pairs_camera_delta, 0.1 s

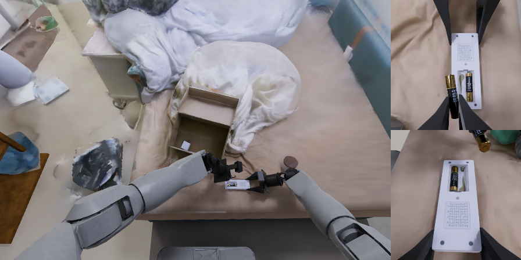R 265 274 967, -85 29 44, -1 -85 53, 45. L 163 223 926, 59 46 67, -4 84 -54, 10. Base. Camera 976, 0 -54 -84

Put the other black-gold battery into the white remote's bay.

R: position x=+0 y=+0 z=+0 rotation rx=-0.1 ry=+0.0 rz=+0.0 grip=-13 | L: position x=+17 y=+9 z=+10 rotation rx=+0.4 ry=+0.1 rz=+0.6 grip=-10 | base forward=+0 left=+0 turn_left=+0.0
